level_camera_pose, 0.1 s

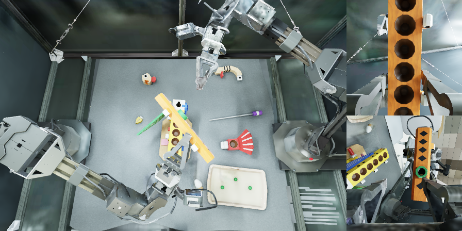R 70 488 248, -37 49 -79, -21 -87 -44, 59. L 36 504 110, 56 -31 77, -15 -95 -28, 46. Camera 828, 0 95 32, 100 0 0
R518622312463549421479413456059 L509626278556469577485405472046

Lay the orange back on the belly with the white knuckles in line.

R514620308463541417487409461060 L510630279558467575487406469001
